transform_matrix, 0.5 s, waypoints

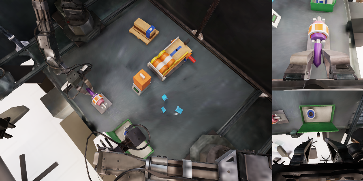R -277 -173 170, -1 0 -100, -8 -100 0, 43. L -203 121 56, 7 -74 -67, -100 -9 -1, 14. Camera -187 -190 793, 19 22 -96, 74 -67 -1
right matrix: 0.997 -0.080 -0.005 -0.277 -0.080 -0.997 0.002 -0.173 -0.006 -0.002 -1.000 0.170; gripper: 0.043
left matrix: 0.058 -0.996 0.074 -0.203 -0.666 -0.094 -0.740 0.121 0.744 -0.006 -0.669 0.056; gripper: 0.014

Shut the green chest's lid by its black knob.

right matrix: 0.997 -0.081 -0.006 -0.277 -0.081 -0.997 0.000 -0.173 -0.006 0.000 -1.000 0.170; gripper: 0.044
left matrix: 0.047 -0.996 0.071 -0.205 -0.664 -0.085 -0.743 0.119 0.747 -0.012 -0.665 0.046; gripper: 0.000
